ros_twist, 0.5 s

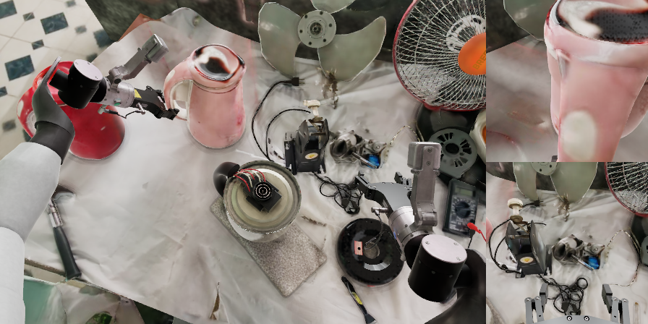R 463 -225 211, 80 13 -59, 15 -99 -2, 71. L 612 283 118, 43 -47 -77, -74 -68 1, 36. Camera 129 1 901, 42 8 -91, 18 -98 0

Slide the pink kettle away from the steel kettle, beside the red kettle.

right_twist: {linear: {x: 0.000, y: 0.000, z: 0.000}, angular: {x: 0.00, y: 0.00, z: 0.00}}
right_gripper: {position: 0.071}
left_twist: {linear: {x: -0.013, y: 0.040, z: -0.002}, angular: {x: 0.01, y: -0.01, z: 0.67}}
left_gripper: {position: 0.000}
